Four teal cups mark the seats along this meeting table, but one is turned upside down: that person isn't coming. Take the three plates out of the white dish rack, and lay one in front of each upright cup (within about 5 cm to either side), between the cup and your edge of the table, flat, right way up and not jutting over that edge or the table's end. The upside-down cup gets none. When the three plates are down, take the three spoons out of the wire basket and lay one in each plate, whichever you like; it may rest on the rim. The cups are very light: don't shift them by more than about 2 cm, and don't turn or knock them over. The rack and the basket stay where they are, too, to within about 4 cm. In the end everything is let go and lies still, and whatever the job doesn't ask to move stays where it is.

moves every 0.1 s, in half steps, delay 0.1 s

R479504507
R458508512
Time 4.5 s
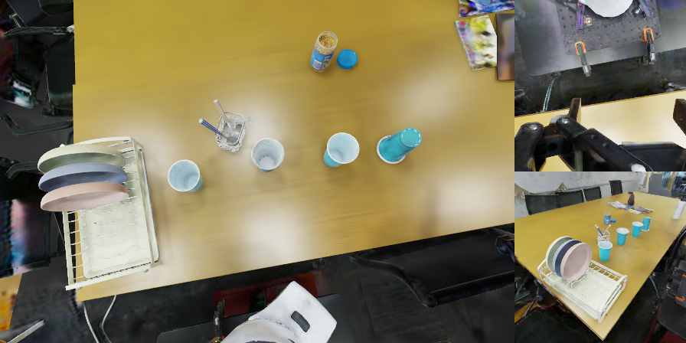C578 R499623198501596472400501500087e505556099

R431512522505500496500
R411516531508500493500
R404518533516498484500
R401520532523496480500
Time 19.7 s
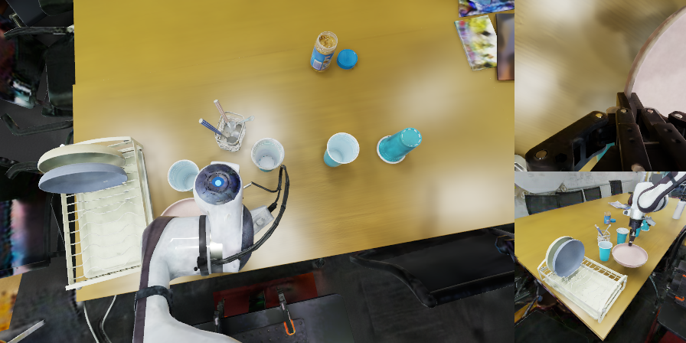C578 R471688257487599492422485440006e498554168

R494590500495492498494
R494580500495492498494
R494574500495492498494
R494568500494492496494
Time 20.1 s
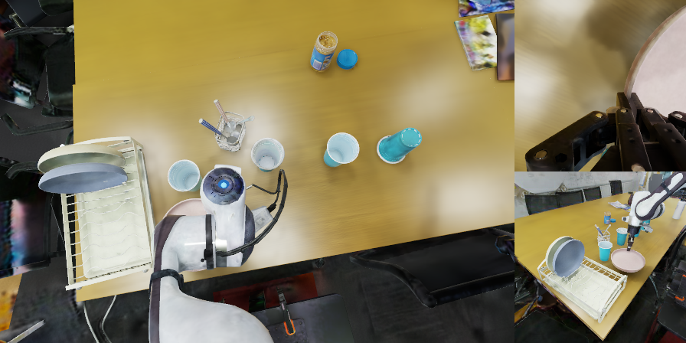C578 R471697257486599492421484440006e499557174

R494562500494490496494
R494552500494490496494
R494548500494492496494
R494546502494492496494
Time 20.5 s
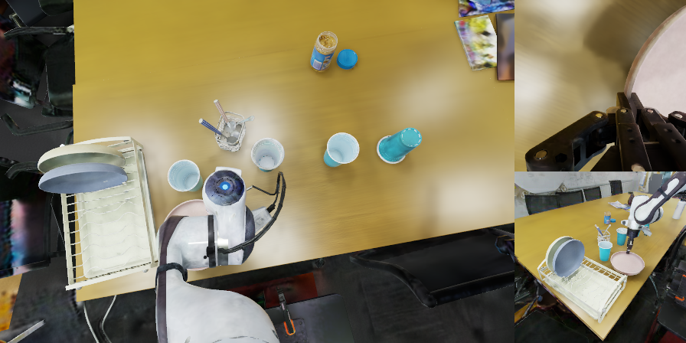C578 R471701257486599492422484440006e499558178

R494542502494492496494
R494544502494492496494
R494544502494492496494
R494546500496492495494
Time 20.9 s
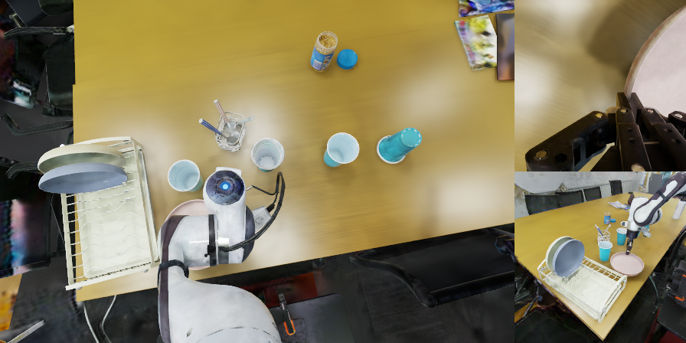C578 R471703257486599491422484440006e499559179

R494546500496494495494
R493540498494494496494
R495536498494494496494
R495532498494494496494
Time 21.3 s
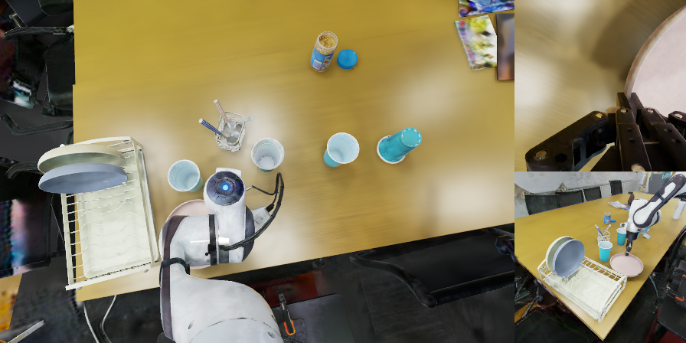C578 R470705258486599492422484439006e499560180

R496530499494494496494
R495530498494494496494
R495530498494494496494
R495526498494494496494
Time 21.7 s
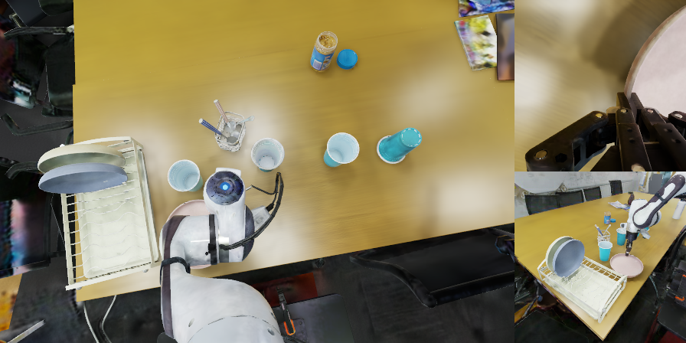C578 R470706258487599491423485438006e499561182

R496520499
R498510501
hold
R501496496
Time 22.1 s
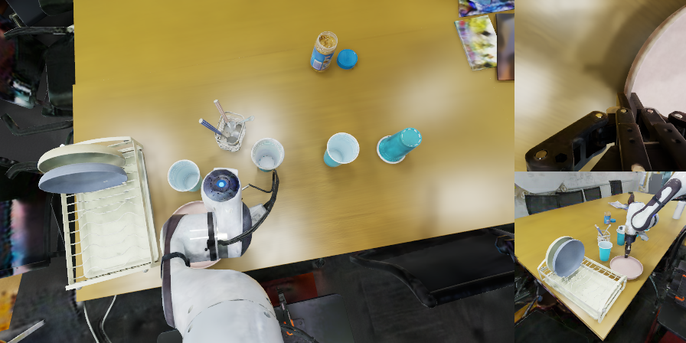C578 R470709258488599490424484437006e499563184

R502496495
R502496495
R502496495
R501496496
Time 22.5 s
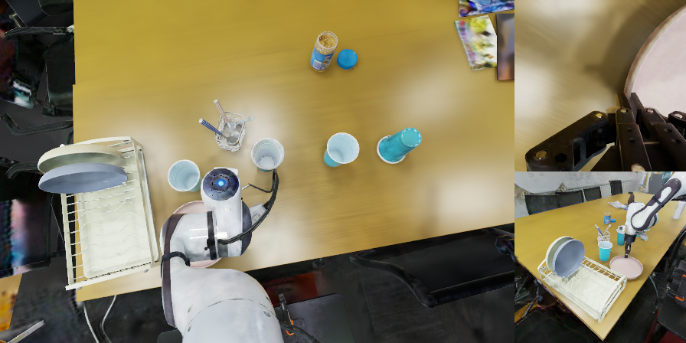C578 R470709258489599489424484437006e499563184

R501496496
R501496496
R501496496
R501496497
R501496497500500500528
R501494497500500500528
R501494497500500500527
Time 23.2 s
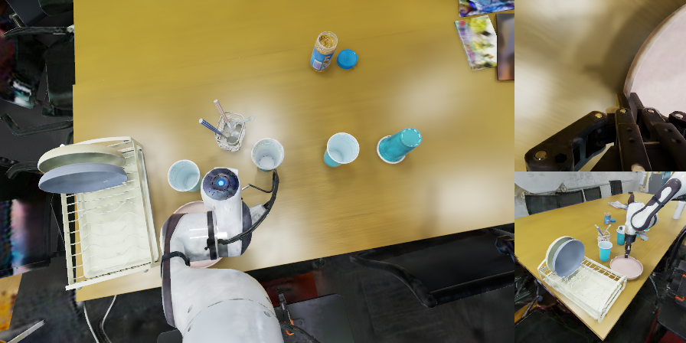C578 R470709258489599489424484438016e498563184

R499494498501500502517
R502478499501500502508
R502462499
R487436498503498497500
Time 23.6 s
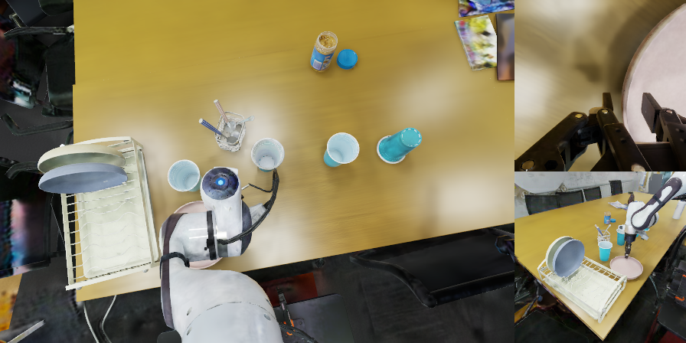C578 R470707258489599489424484437034e498561182

R472416497506496494500
R451412494512492485500
R437418490516488480500
R429430484522482473500
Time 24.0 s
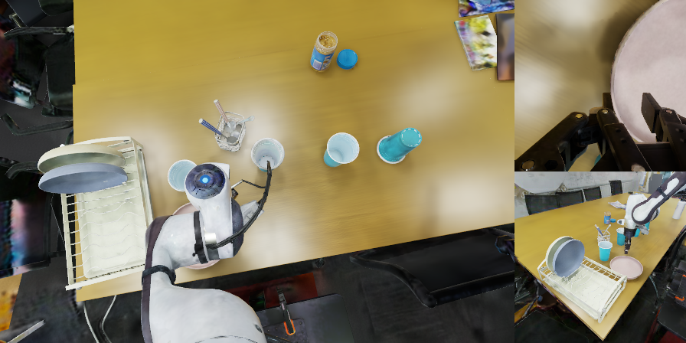C578 R465695259495600493426492434034e496557175

R428442481526478470500
R427450479528474469500
R428454481528472469500
R428454482529470473500
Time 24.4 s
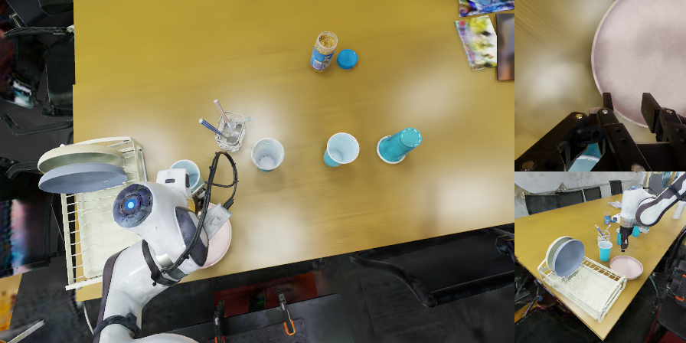C578 R453686258512599507436513425034e491554168

R428456482528468476500
R426456483528466478500
R425456484527464480500
R422456482528464482500
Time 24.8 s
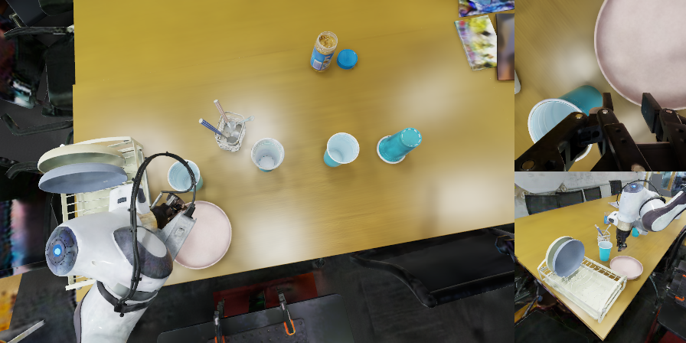C578 R442678257522594526453533418034e488552162

R422456482528464484500
R422456482529462486500
R421458481530460490500
R421460479531460491500
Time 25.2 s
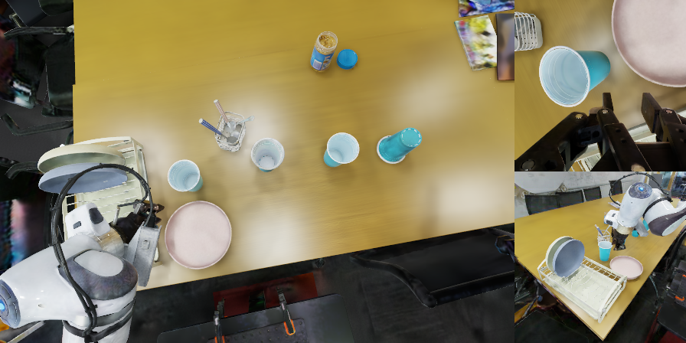C578 R431670257523586545472550418034e486551158

R418460477532460493500
R416462476533458497500
R414464477532458502500
R413468475531458504500
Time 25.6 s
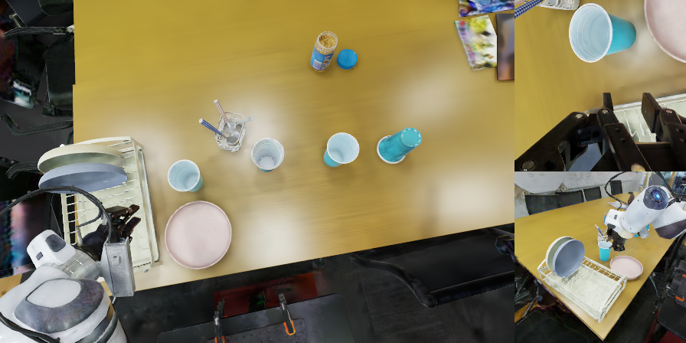C578 R419662257517574565491567426034e486550154

R414472472532458506500
R416474470532458506500
R417476467530458509500
R417478467530460509500
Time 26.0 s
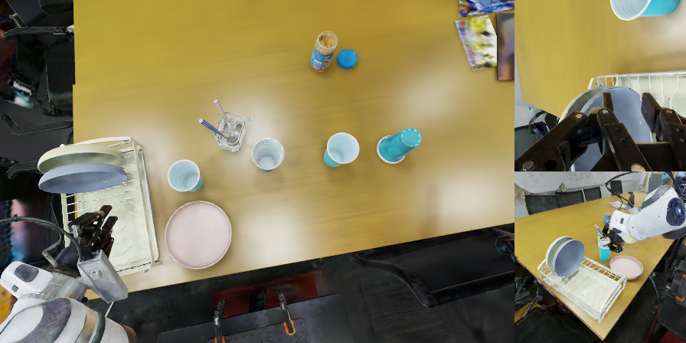C578 R408654257502558581503581442034e485550151

R417478467529460511500
R414480472527466510500
R414480477524470509500
R413486488517478507500
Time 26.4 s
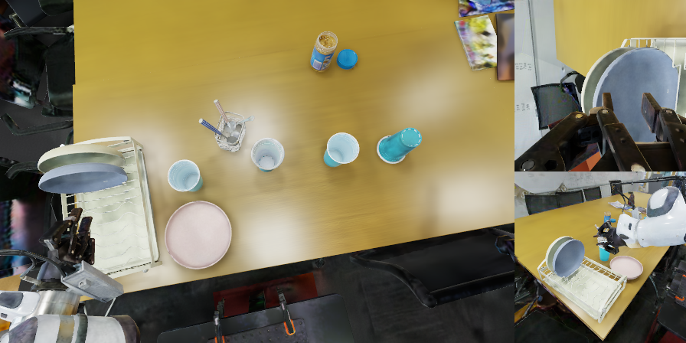C578 R396647256485542590508591459034e485550150

R413492498512484504500
R431508503503490503500
R438526515498492501500
R444540521494494500500
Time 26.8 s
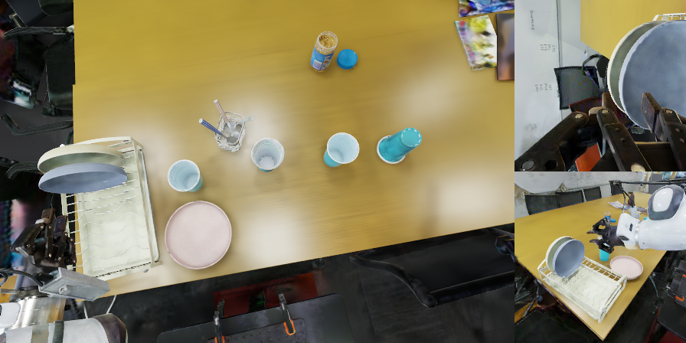C578 R388640257479533592508594468034e483550151

R454544520491496499500
R458550521491496499500
R465550521490496497500
R470550519492496496500
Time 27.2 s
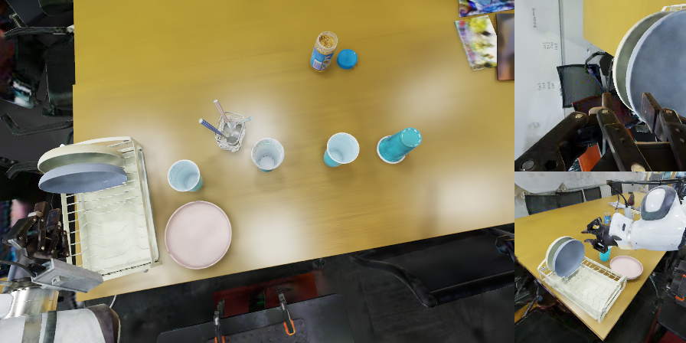C578 R384641261479533592506595468034e481552155

R474550517492496496500
R478550516492494496500
R480548515490494497500
R480548515490496497500
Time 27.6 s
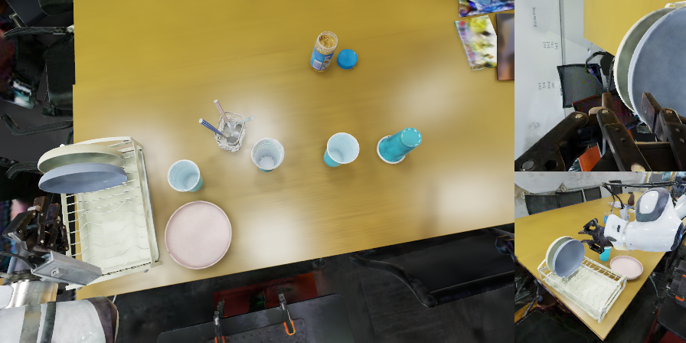C578 R383642264478532592507595469034e479553158

R480548515490496497500
R482548508490496497500
R482546504490496497500
R485544499490496497500
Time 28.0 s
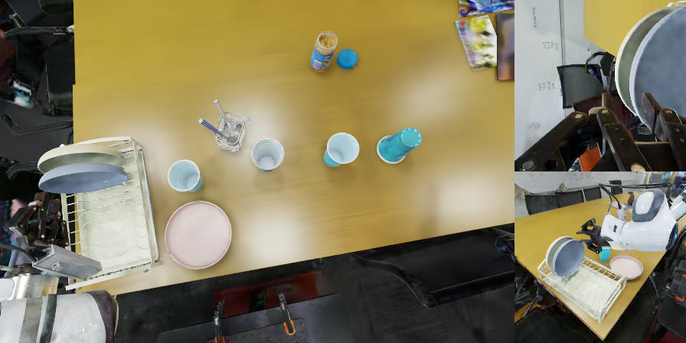C578 R382643266479532592506595468034e478554160

R487542498490496497500
R488540496490496497500
R488540496490496495500
R488538496492496496500
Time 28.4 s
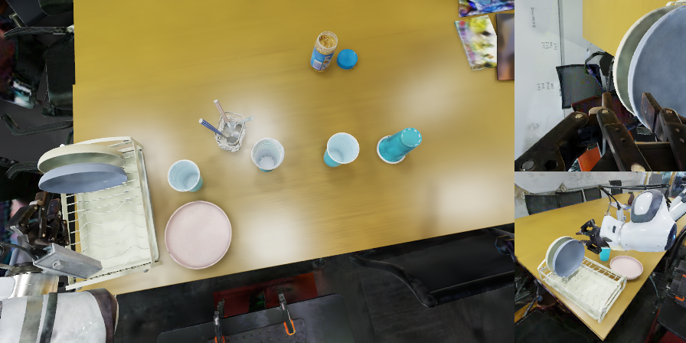C578 R382644266479533592507594467034e478554162

R489528498492496496500
R490516497495496498500
R493504498
R497496499
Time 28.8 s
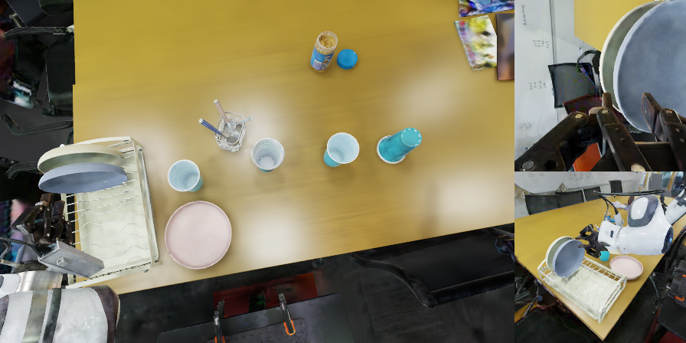C578 R380649266478536591508593465034e477555164

R501494497
R503496497
R505496496
R506496498
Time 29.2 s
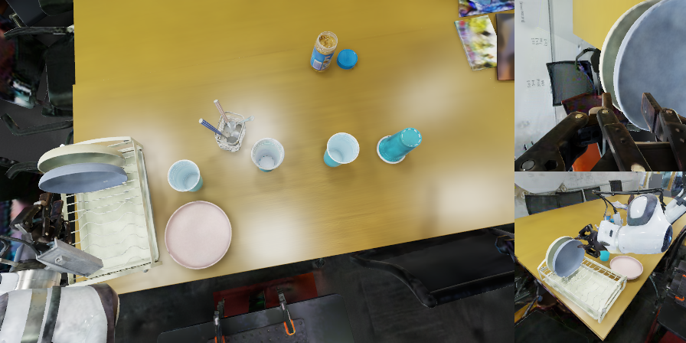C578 R380648266477536590509593465034e477555164

R506496498
R506496498
R505496496
R505496496
R503504514504500501500
R500512530509500501500
R494520551516500505500
R488530570522502507500
R482536576522504509500
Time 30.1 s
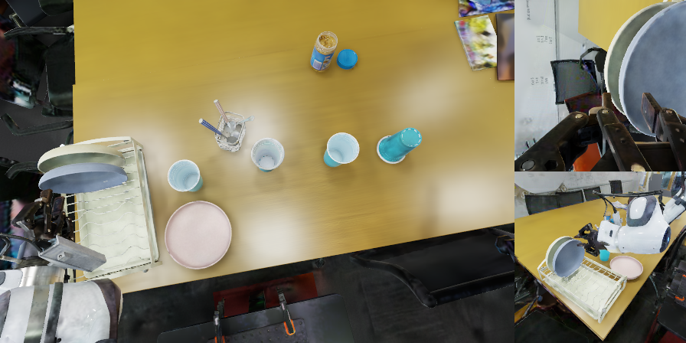C578 R381648270476531592510595471034e476557166

R473538575518504511500
R470532565512504511500
R470524559508502510500
R473518550505502509500
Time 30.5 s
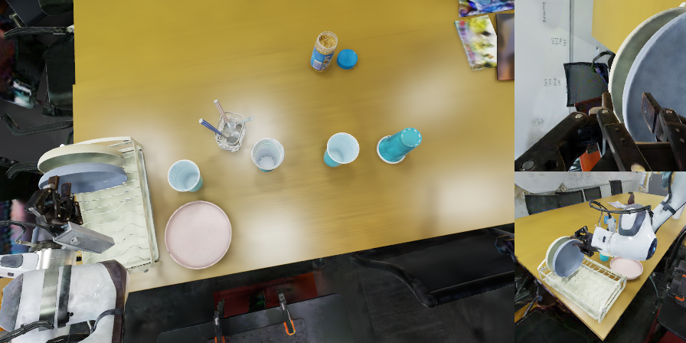C578 R379652278477525594509597476034e473561173

R476514542505502509500
R481512530504502507466
R484512522504502507466
R486510515503502508469
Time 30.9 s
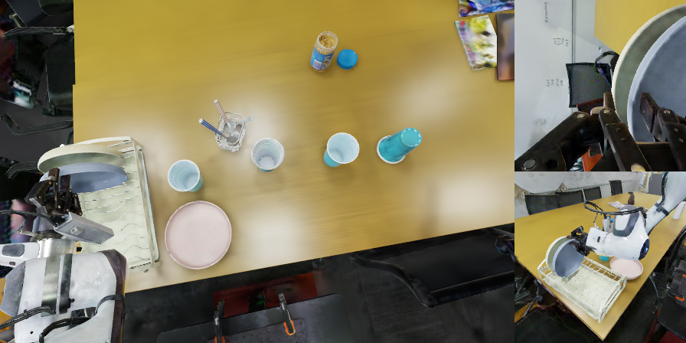C578 R378653282477524594508597477021e472563176

R487510513502502506479
R489506512504502507488
R489506512504502507500
R491504510504502505500
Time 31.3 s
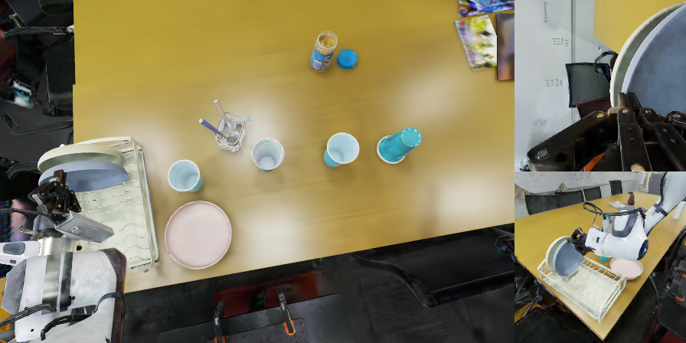C578 R378653283476524594507597477004e471564176

R492504507
R493504504
R496504501
R496504499
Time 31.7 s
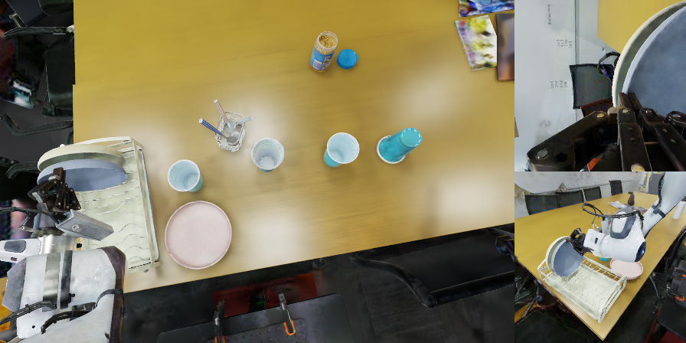C578 R377653284477522595506598479004e471565177

R497504497
R497484497
R499464496
R499426496
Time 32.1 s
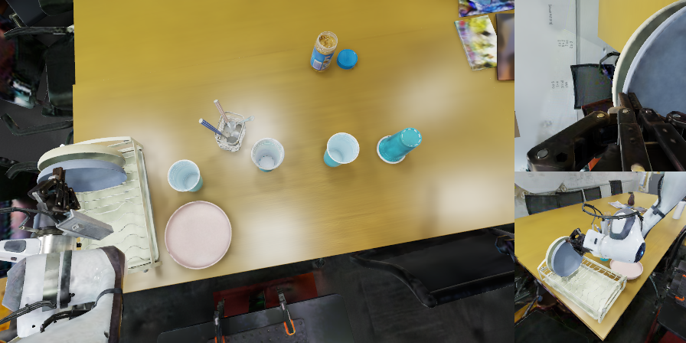C578 R376653284477522595505598479004e470564177

R503392497
R508368493
R515354488496500495496
R519366487496500493496
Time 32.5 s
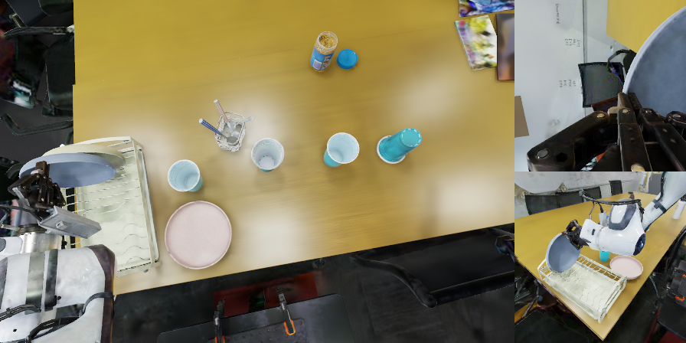C578 R374639285476520595502598480004e472562174

R523384486496500493496
R523426488496498493496
R524460490493498492496
R522486490493500492496
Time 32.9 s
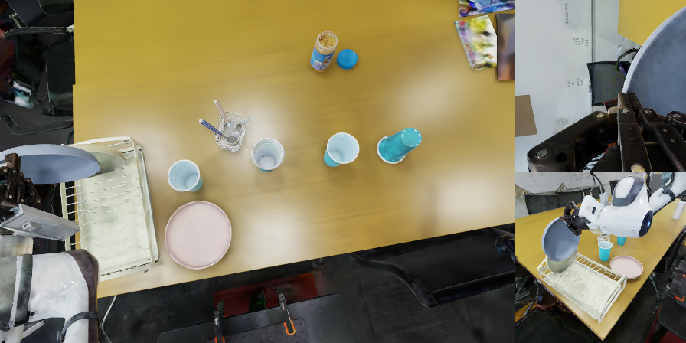C578 R374625285476519595502598481004e475558169

R523496492493500492496
R520494491495500491496
R518494490495500491496
R518492490496500493496
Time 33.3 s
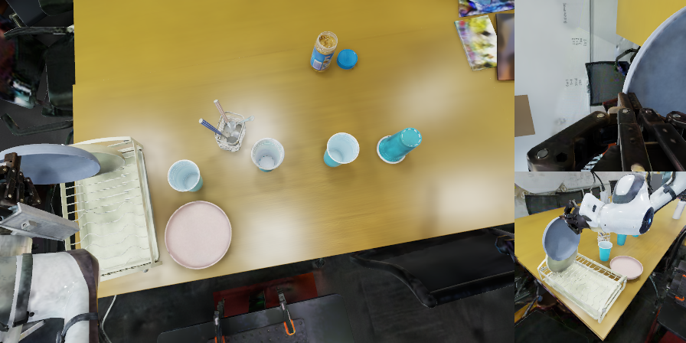C578 R375626285476521595503598479004e476557168

R514490491
R511492490
R507498491
R504502492
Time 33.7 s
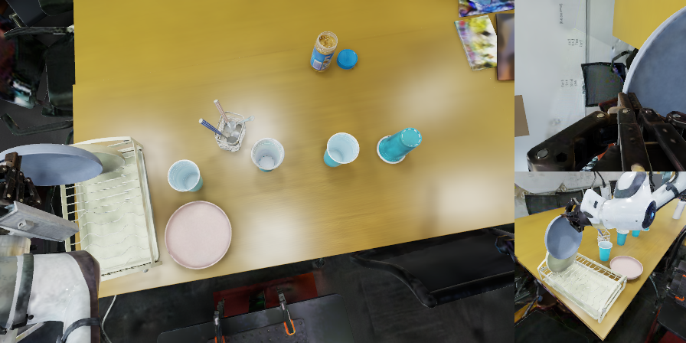C578 R376624284476522595505597478004e477556167

R501504497
hold
hold
R499500504
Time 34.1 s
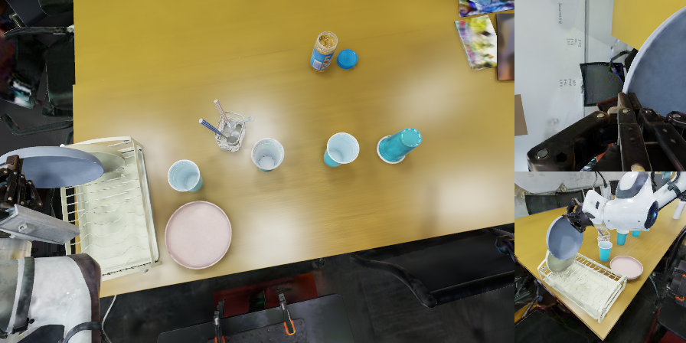C578 R377624283477523594506597478004e478556166

R497500503
R497500503
R496500501
R497500503
R497500503
R497500503
R516494497
R533488491498504501496
R560484484498508501496
R584480475496510499496
R599478468495512498496
R608480465495514498496
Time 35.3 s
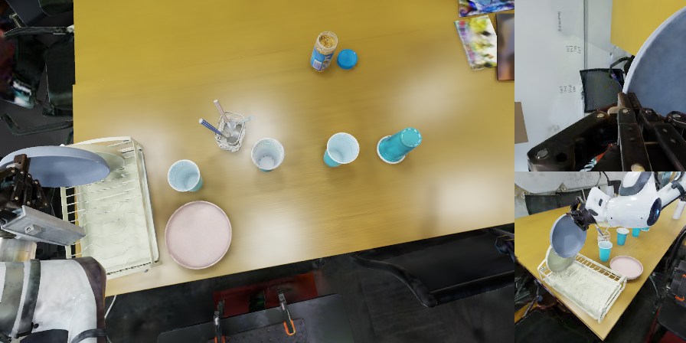C578 R385623283481524595504597476004e480554162

R612484462493516498496
R612488463492518496496
R612492463492520496496
R611494466492520496496
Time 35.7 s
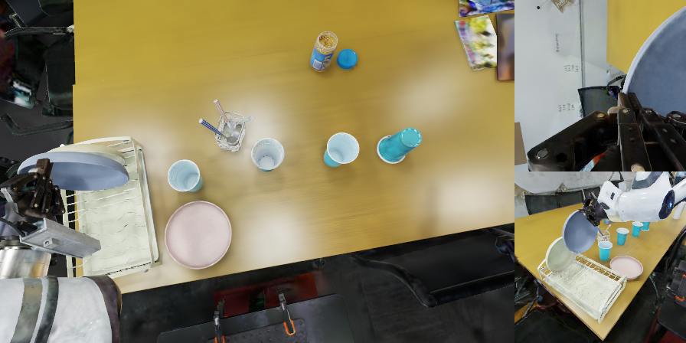C578 R399621279491527596502596473004e485550153

R612496468493522498496
R612496470493524498496
R613496472495526498496
R613496472495528498496
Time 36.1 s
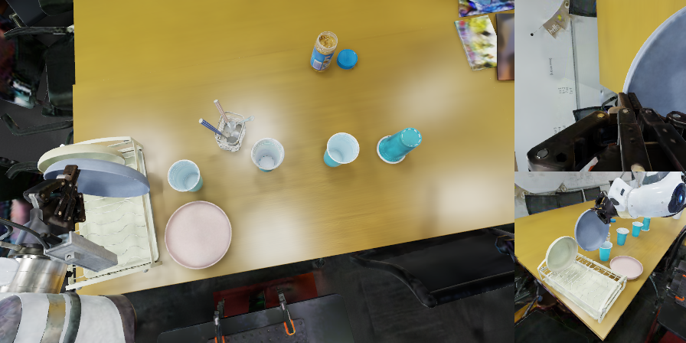C578 R413622276501532595498595468004e489548146

R613498472495530498496
R611500472495530498496
R612502474495530498496
R610504475495530498496
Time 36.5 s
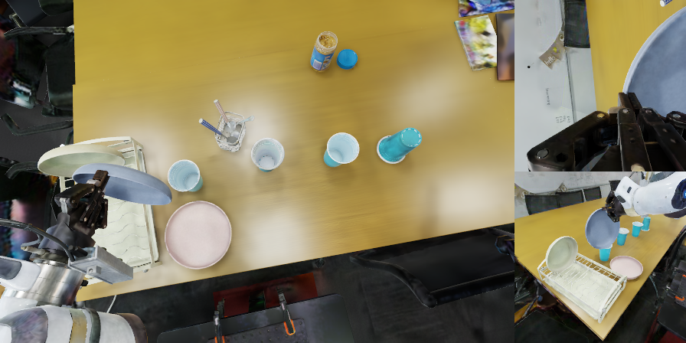C578 R428623273516535592493594466004e492547140

R610506475495532498496
R608508475493532498496
R605512474494532500496
R604514477494532500496
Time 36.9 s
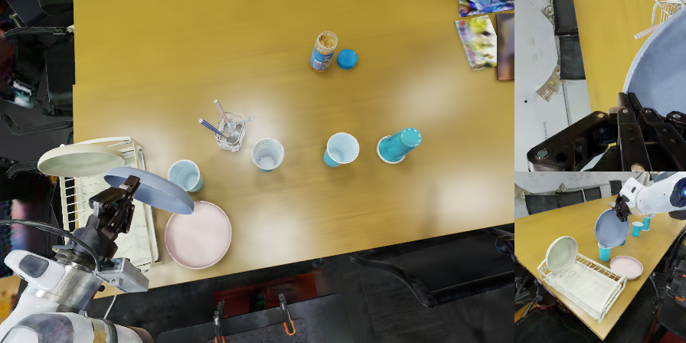C578 R443626271530539587487592464004e494547136

R602516477494532500496
R602518477494532500496
R600520478494532500496
R598522479494532502496
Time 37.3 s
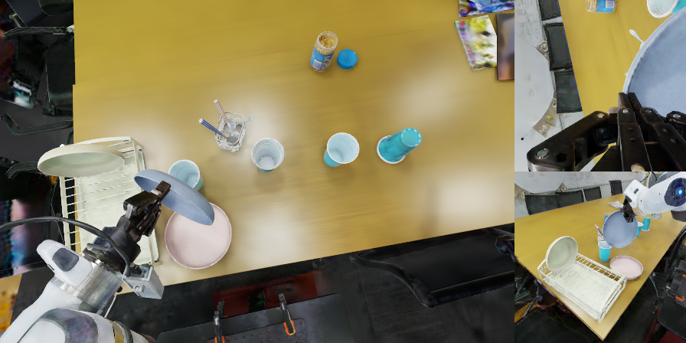C578 R457630268544542579479591463004e495547135

R597524479494530502496
R597526479495530504496
R595528480496530506496
R594528478496530506496
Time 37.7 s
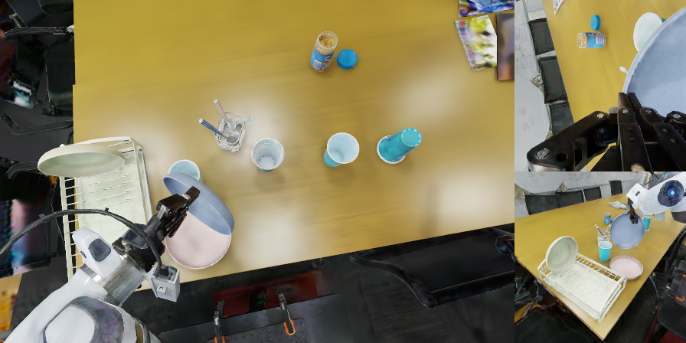C578 R470635265555546570473589463004e495547135

R592530479496528508496
R591532481498528507496
R589536482499526509496
R587538483499526509496
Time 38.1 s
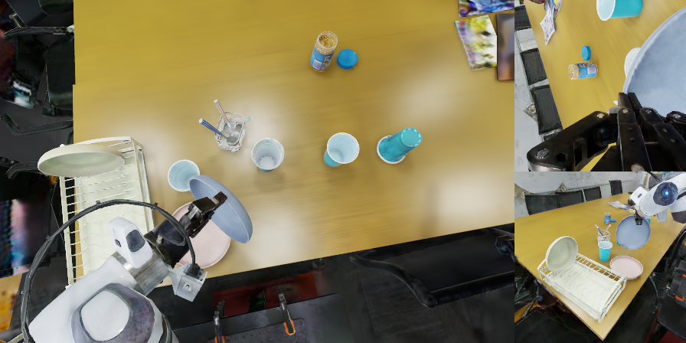C578 R484641263562550560466587463004e496547136

R586542485498526511496
R583546488496524512496
R580550492494522515496
R576554495493520517496
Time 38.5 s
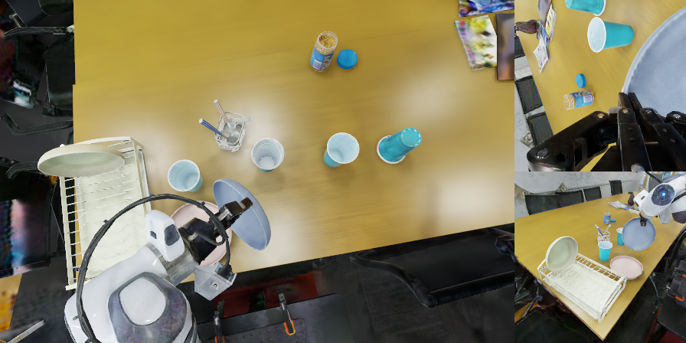C578 R497647260568554550459584465004e497547137

R573560498493518522496
R572562501491518524496
R571564503488516527496
R570564506487514530496
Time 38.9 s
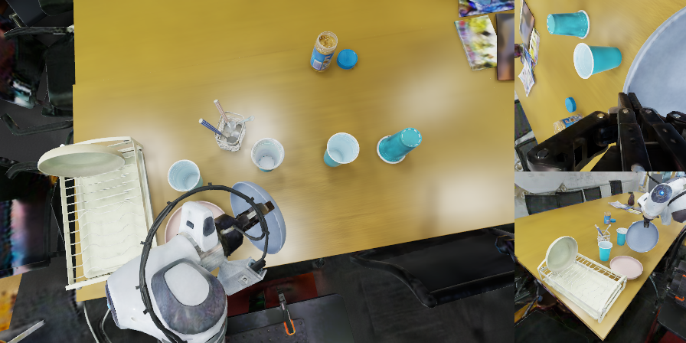C578 R509655259567563541447578466004e498547139

R567564509482510534496
R563564512481506536496
R556562516480504539496
R550558523480502539496
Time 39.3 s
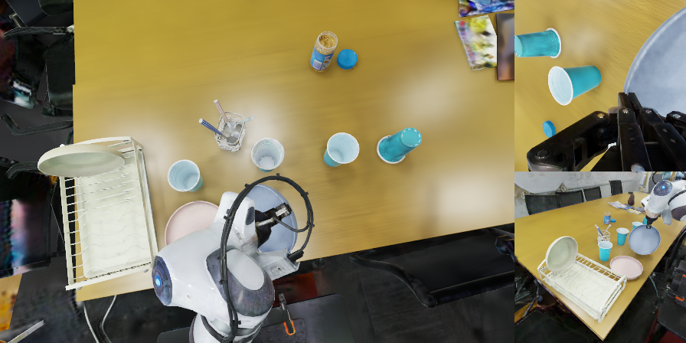C578 R519665257556577530432564463004e501547143

R542558530481500538496
R537558534481500538496
R533562535481498538496
R533564535481498538496
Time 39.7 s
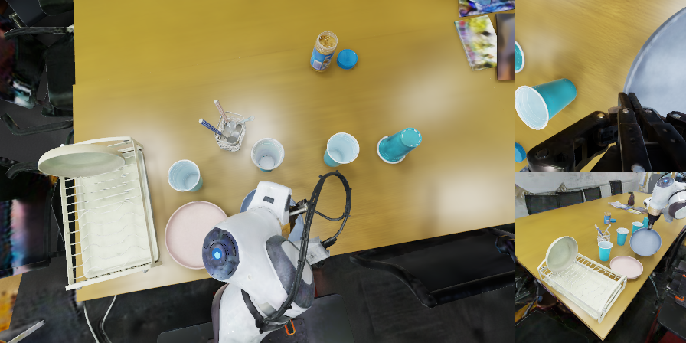C578 R524673258539590519420544459004e503548150

R532566538483496536496
R532568538483496536496
R528568539485496535496
R526570538485496535496
